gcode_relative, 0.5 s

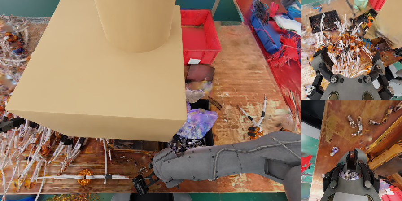R 197 -5 50, -2 15 -99, 85 52 6, 12. L 351 447 393, 75 -31 -59, -37 -93 2, 121. Camera 197 24 802, 42 -1 -91, 0 -100 1

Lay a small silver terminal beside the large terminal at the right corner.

T1 G91 G1 X-10.4 Y-16.6 Z16.3 A-0.6 B0.5 C-1.5 S0.0
